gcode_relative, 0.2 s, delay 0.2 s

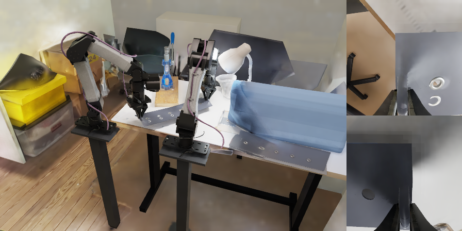R 393 -228 59, -7 1 -100, 77 -64 -6, 9. L 89 32 79, -2 0 -100, 77 -64 -2, 9. Camera -858 -477 816, 77 28 -57, 34 -94 0

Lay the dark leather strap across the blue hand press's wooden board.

T1 G91 G1 X-0.4 Y0.4 Z-0.5 A0.1 B0.3 C0.0 S1.6
T2 G91 G1 X0.0 Y0.0 Z0.0 A0.0 B0.0 C0.0 S1.7
